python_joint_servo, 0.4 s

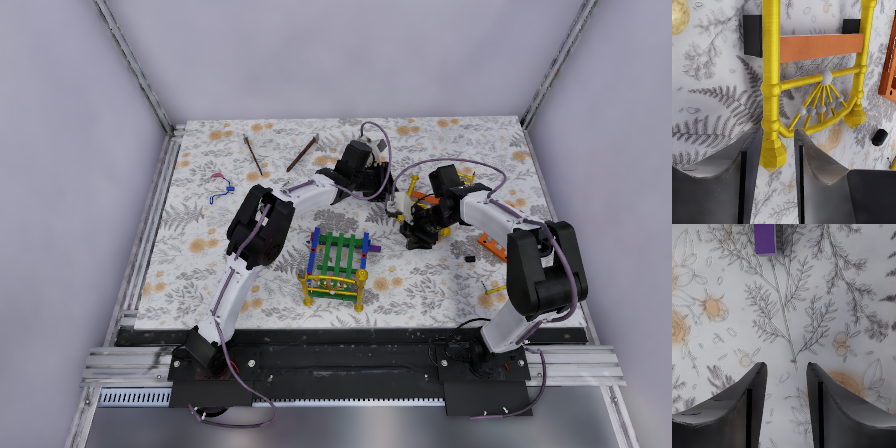R joints 14 95 59 -39 -34 -62, 293 -161 59, 8 60 -80, 99 -16 -2, 26. L joints -38 139 105 -3 25 -39, 435 -137 56, 32 -78 -54, -35 -62 70, 21. Camera -180 10 949, 51 2 -86, 0 -100 -2
right.servo_j([0.238, 1.652, 1.023, -0.680, -0.592, -1.073])
right.gripper.move(0.026)
left.servo_j([-0.656, 2.418, 1.833, -0.054, 0.445, -0.680])
left.gripper.move(0.021)

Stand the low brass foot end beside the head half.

right.gripper.move(0.027)
left.servo_j([-0.664, 2.466, 1.863, -0.055, 0.444, -0.681])
